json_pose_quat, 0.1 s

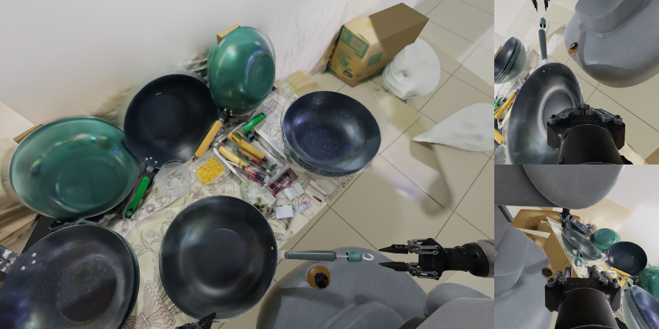R 118 -139 140, 53 81 -25, 77 -32 56, 35. L 221 290 73, 13 -65 -75, -70 48 -54, 3. Camera 271 168 746, 35 -22 -91, -51 -86 1
{"right": {"position": [0.118, -0.139, 0.140], "rotation": [0.115, -0.548, -0.571, -0.600], "gripper": 0.035}, "left": {"position": [0.221, 0.290, 0.073], "rotation": [0.075, 0.376, -0.856, 0.348], "gripper": 0.003}}

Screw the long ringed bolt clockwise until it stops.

{"right": {"position": [0.126, -0.127, 0.132], "rotation": [0.106, -0.518, -0.573, -0.626], "gripper": 0.036}, "left": {"position": [0.219, 0.290, 0.072], "rotation": [0.077, 0.376, -0.856, 0.346], "gripper": 0.000}}
